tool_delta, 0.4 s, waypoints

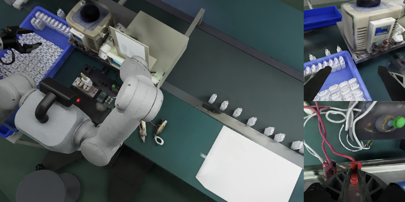R -85 1180 424, -5 98 17, -83 -14 53, 12. L -557 1081 612, 64 60 48, 59 1 -81, 82. Camera 1364, 0 96 26, 100 0 0

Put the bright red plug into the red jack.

R485500498500498500488
